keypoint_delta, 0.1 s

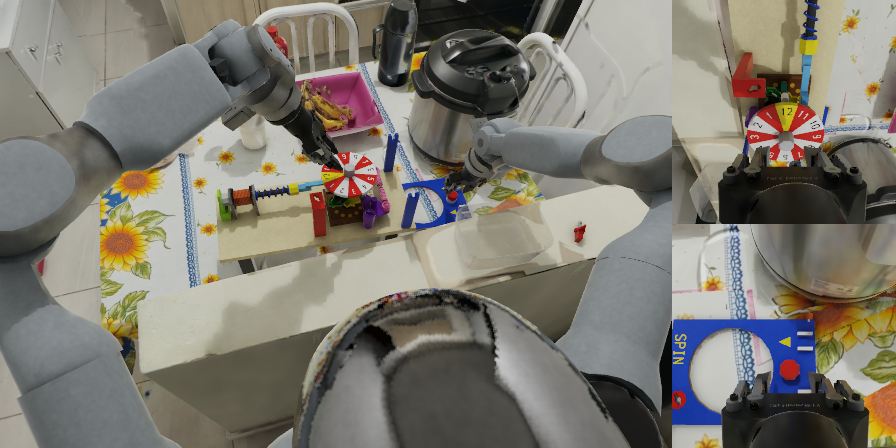R 318 962 699, -5 96 27, 99 0 16, 46. L 0 680 573, 48 87 11, -20 -1 98, 42. Camera 1019, 0 85 53, 100 0 0

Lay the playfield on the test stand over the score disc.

R498519504496500500505500501 L500500500499499505501500496
